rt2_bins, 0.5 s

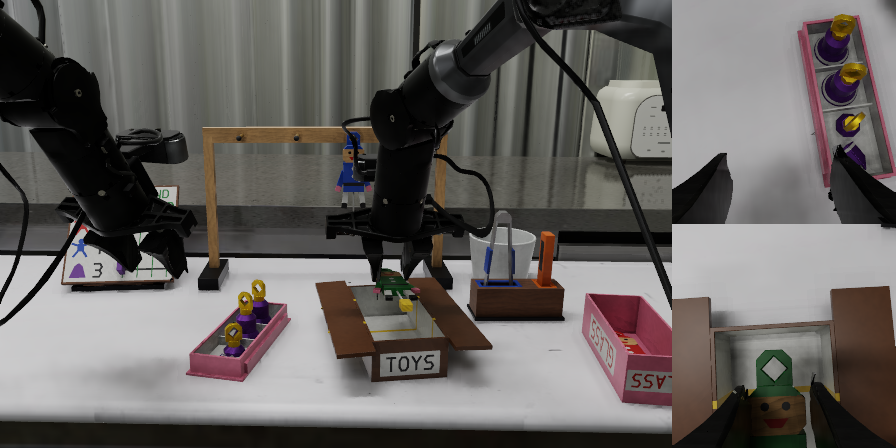R 442 -99 82, 43 7 -90, 14 -99 -1, 30. L 351 154 117, 50 -19 -85, -35 -94 1, 50. Camera -271 -71 323, 97 5 -25, 5 -100 0

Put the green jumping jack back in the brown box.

0 128 128 128 128 128 128 205 128 128 128 128 128 128 127
